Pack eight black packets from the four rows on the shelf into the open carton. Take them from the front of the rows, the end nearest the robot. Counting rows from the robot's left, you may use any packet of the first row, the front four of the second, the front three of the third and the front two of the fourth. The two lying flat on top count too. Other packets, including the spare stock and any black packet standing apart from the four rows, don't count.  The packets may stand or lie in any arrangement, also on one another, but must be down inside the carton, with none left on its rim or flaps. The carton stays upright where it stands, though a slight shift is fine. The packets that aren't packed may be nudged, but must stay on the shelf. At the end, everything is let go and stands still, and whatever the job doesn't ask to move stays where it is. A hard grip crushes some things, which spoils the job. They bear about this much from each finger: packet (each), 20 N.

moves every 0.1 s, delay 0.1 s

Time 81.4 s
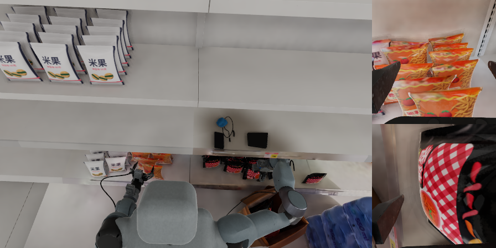C557 R629862378484599505500495600099e621747296 L445807376520525595598498480101e412782216

R501501501499501500494
R501500500500500500489
R501500499500500500489
R501500499500500500489
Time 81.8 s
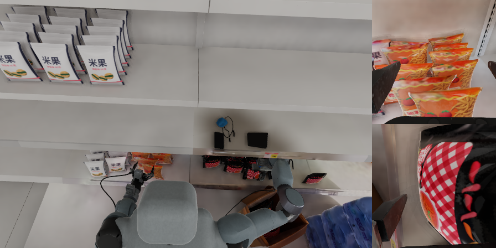C557 R629862379484599504500496600088e620748298 L445807376520525595598498480101e412782216

R500500499500500500489
R500499499500500500489
R500499499500500500489
R500499499500500500489
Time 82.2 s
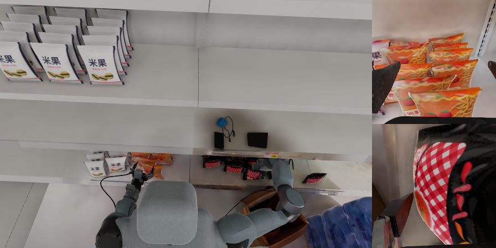C557 R629862378484599504500496600072e620748298 L445807376520525595598498480101e412782216

R500500499500500500489
R500500499500500500489
R500500499500500500489
R500499500500500500489
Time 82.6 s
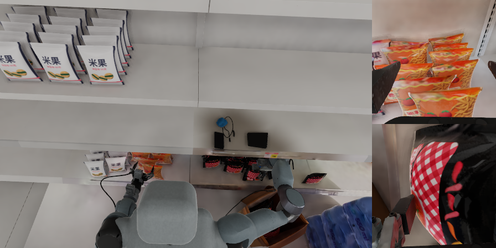C557 R629862378484599504500496600058e620747298 L445807376520525595598498480101e412782216

R500499500500500500489
R500497500500500500489
R499496500500500500489
R499495501500500500489
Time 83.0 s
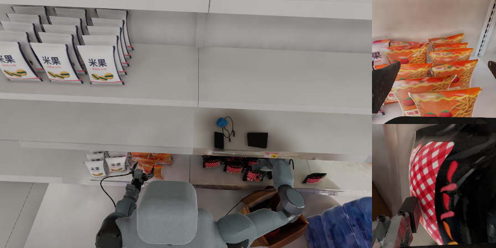C557 R630861378484599504500496600050e620747297 L445807376520525595598498480101e412782216

R499494501500500500489
R500495502500500500489
R500497502500500500489
R500498502501500500489
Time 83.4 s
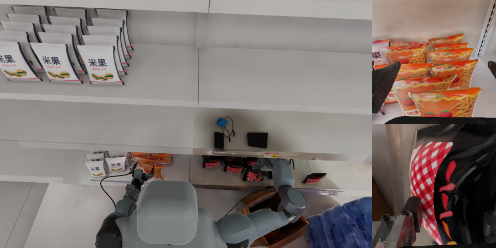C557 R629860378485599504500496600047e620747297 L445807376520525595598498480101e412782216

R500498502501500500494
R500499501500500500494
R500499502500500500494
R500499502500500500504
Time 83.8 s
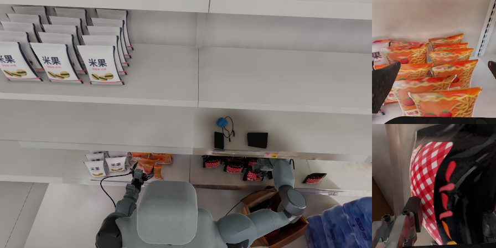C557 R629860378485599504500496600046e621746297 L445807376520525595598498480101e412782216

hold
hold
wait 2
R499490498503499500500
R499479496505499500500
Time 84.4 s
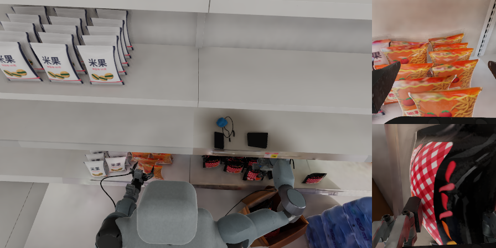C557 R630857378485599506500494600046e623743292 L445807376520525595598498480101e412782216

R500471496511497501500
R497469498517495502500
R497468494518494501500
R494468494517493501500
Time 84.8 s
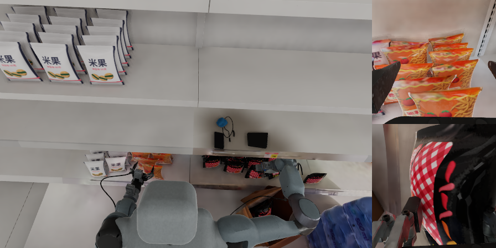C557 R631846377483595525496474596047e628734280 L445807376520525595598498480101e412782216

R492467494518493501500
R495466493518493501500
R496460484513493500500
R495455479509493498500
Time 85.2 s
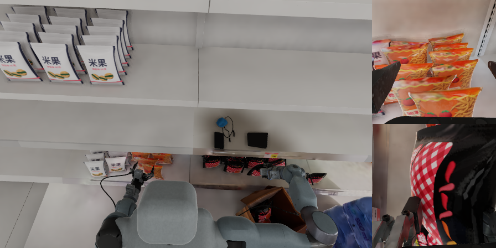C557 R630828374478586547486450585047e630717264 L445807376520525595598498480101e412782216

R495451474502493496500
R493453468494494495500
R493452468491494494500
R494453467490494493500
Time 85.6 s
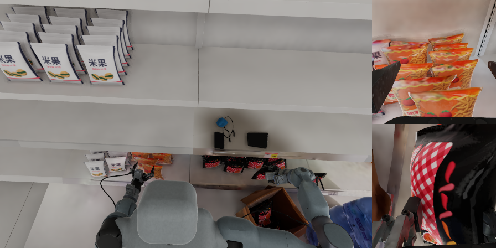C557 R630809360482591537475459588047e628704252 L445807376520525595598498480101e412782216

R494460460488494493500
R494465456487493493500
R495476461488493494500
R496485471492495495500
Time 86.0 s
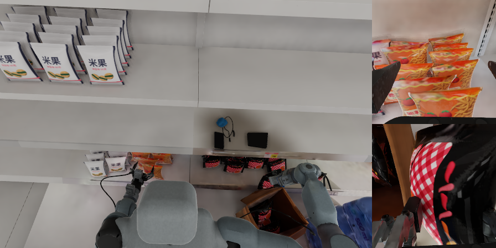C557 R629798346489597521465476591047e625696246 L445807376520525595598498480101e412782216

R496492477494497497500
R497494480495497498500
R498494485496497498500
R499497491497499499500
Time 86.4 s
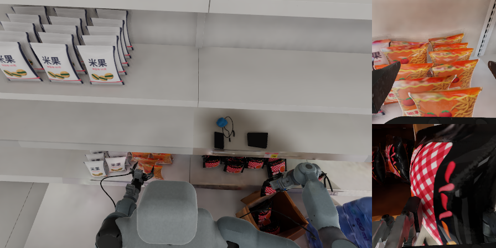C557 R628795338492599514461484591047e624692243 L445807376520525595598498480101e412782216

R498498493498499499500
R499498492498499499500
R500497491497499499500
R499497491497499499500
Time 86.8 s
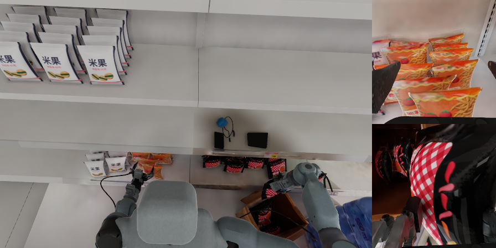C557 R628793335493599510459488591047e623691242 L445807376520525595598498480101e412782216

R499497492
R499498492498499499500
R499499493
R499499496
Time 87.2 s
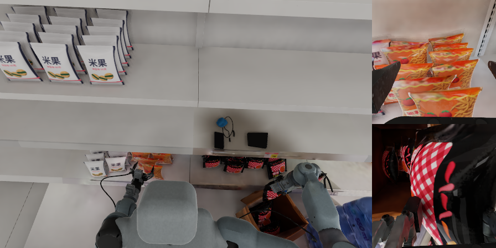C557 R628793333494599508458490590047e622690242 L445807376520525595598498480101e412782216

R499499498
hold
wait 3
R503505489499500500508
R506510480
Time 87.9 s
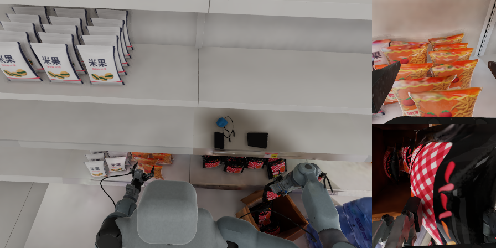C557 R628793331494600508458490590047e621689241 L445807376520525595598498480101e412782216

R509516470497500500500
R509517468497500501500
R508516469
R508517469497500501500
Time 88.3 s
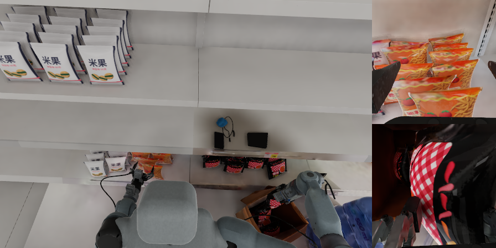C557 R632799320494600506458493590048e619685237 L445807376520525595598498480101e412782216

R508520469496500501500
R508521470497500501500
R508525474496501501500
R507529477495501502500
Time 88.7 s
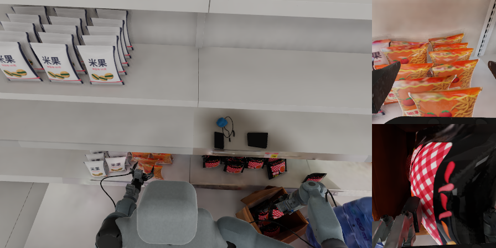C557 R636807309493600501458497590048e618685237 L445807376520525595598498480101e412782216

R506532480495500502500
R507533482495500502500
R505535486495501503500
R505535487494501503500
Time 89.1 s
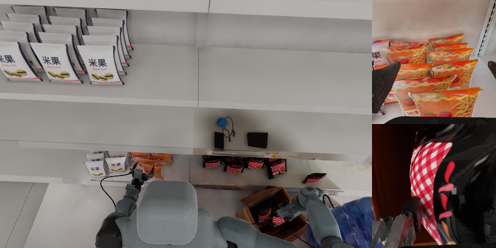C557 R638820303490599494458501591048e622689241 L445807376520525595598498480101e412782216

R505536489495500502500
R504537491497500501500
R503537492497501501500
R502537494
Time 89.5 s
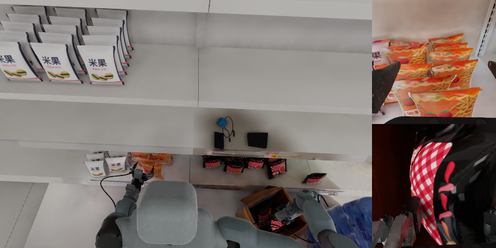C557 R639834300488599489458505590048e626697248 L445807376520525595598498480101e412782216

R502538497
R501537496
R501534496
R501529497
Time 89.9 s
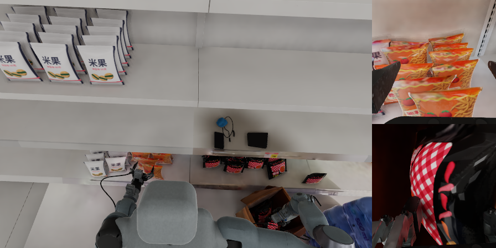C557 R639849300488599488458505590048e629704255 L445807376520525595598498480101e412782216

R502524497
R502518498
R502514497
R501513498
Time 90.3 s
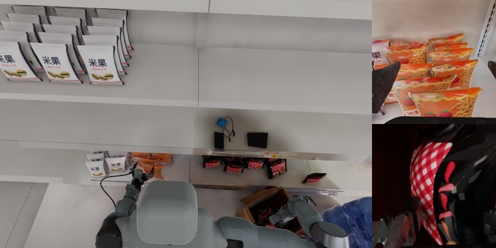C557 R640857299488599488458506591048e630710259 L445807376520525595598498480101e412782216

R501512498
R500508498
R501507498
R501508498
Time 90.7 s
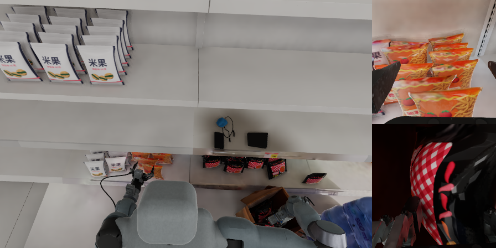C557 R640859299488599488458506591048e630712260 L445807376520525595598498480101e412782216

R500509498
R500509498
R500506498
R501503498
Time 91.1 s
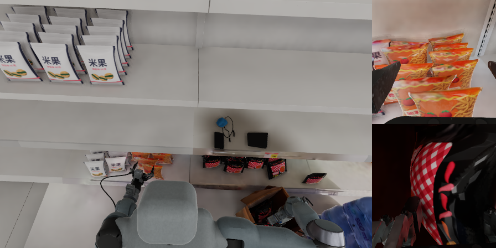C557 R640862299488599488458506591048e631713261 L445807376520525595598498480101e412782216

R501501499
R500501499
R500501499
R500501499
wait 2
R500500499500500500514
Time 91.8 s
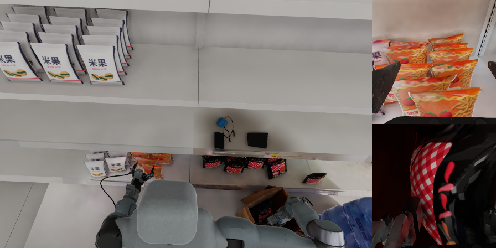C557 R640862299488599488458506591049e631713261 L445807376520525595598498480101e412782216

R500499499500500500511
R500487500500500500508
R500476500
R499461504
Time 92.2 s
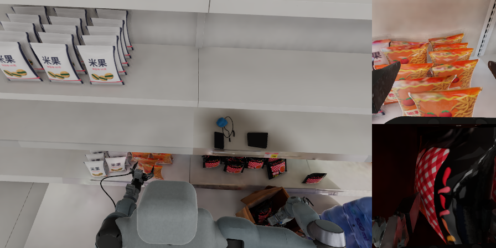C557 R641858298489599487458507591058e630710258 L445807376520525595598498480101e412782216

R497452506502500499500
R496447510505499498500
R493446512507499497500
R491447513507499497500
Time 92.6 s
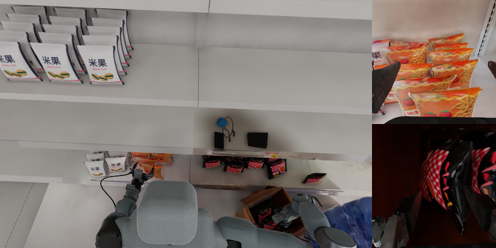C557 R640835301492599493458503591058e625696248 L445807376520525595598498480101e412782216

R491447514507499497500
R489450521506499498506
R486453527505499498506
R481460537504499498514
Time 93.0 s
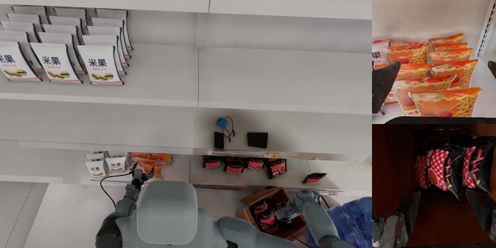C557 R635816308495600500458498591064e621688241 L445807376520525595598498480101e412782216

R480465541503499499511e501497505
R478469545502499500517e506504511
R480470543501499499512
R479472543502499499517
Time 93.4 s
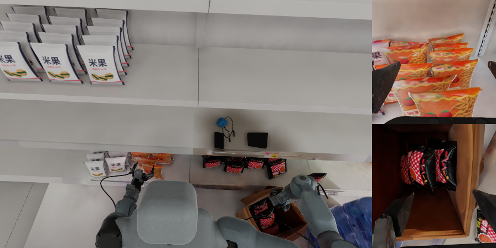C557 R627803325496600502458497591083e622690243 L445807376520525595598498480101e412782216

R481472542502499500512
R484478533501499500512
R490483525501500499506
R495492512
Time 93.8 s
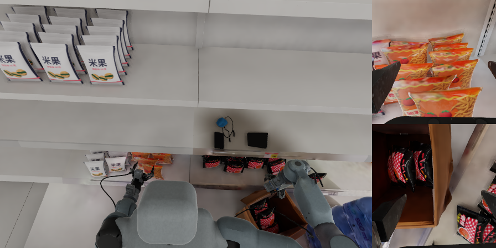C557 R621796335497600502458497591096e625694247 L445807376520525595598498480101e412782216

R498497505
hold
hold
R494508507503503502500
R488517514506506504500
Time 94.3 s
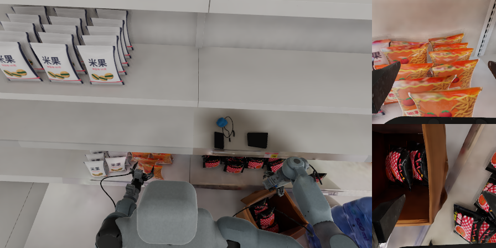C557 R620796338496600505460494591096e626696248 L445807376520525595598498480101e412782216

R483525515507507505500
R482527516507508506500
R482527516507508506500
R482527516506507505500
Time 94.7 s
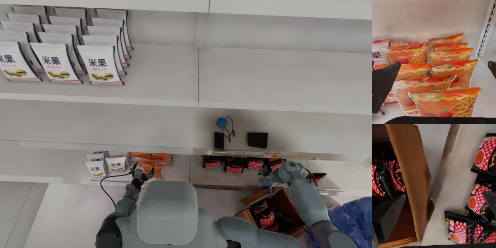C557 R613807346489598518473480594096e627699250 L445807376520525595598498480101e412782216

R482527517506507505500
R481527518506507505500
R488518510503505503500
R488517511503504504500
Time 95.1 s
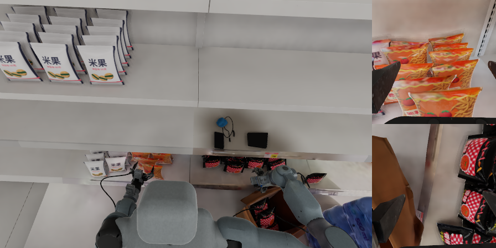C557 R607816352485595526482471594096e629704254 L445807376520525595598498480101e412782216

R486520519504505504500
R484526520503506504500
R489516513502504503500
R491516514502504503500
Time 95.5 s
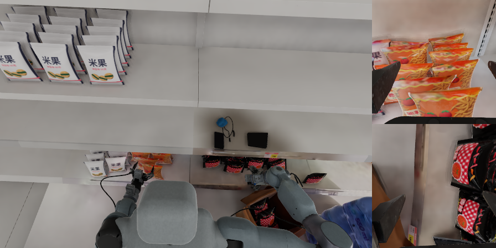C557 R602823358482594531489467594096e630710259 L445807376520525595598498480101e412782216

R489520521502505503500
R484525524502506504500
R491515515501504503500
R493514513500503502500
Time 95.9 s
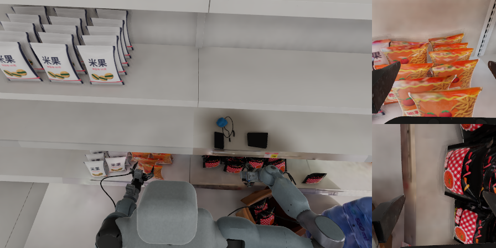C557 R597830366480592534497464593096e631718264 L445807376520525595598498480101e412782216

R493515517501504502500
R490515518501503503500
R494512513501503502500
R495510511501503501500
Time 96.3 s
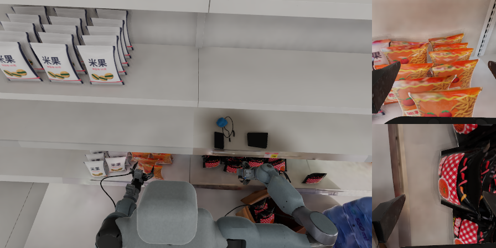C557 R594836372479591536503463593096e631725269 L445807376520525595598498480101e412782216

R497506505
R498505504
R498505505500501501500
R497505506
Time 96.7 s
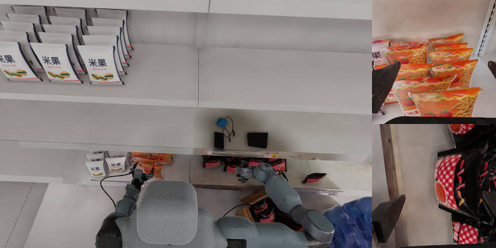C557 R592838375479590537504463593096e630728271 L445807376520525595598498480101e412782216

R498505506501502501500
R498504506
R497505504
R498505503
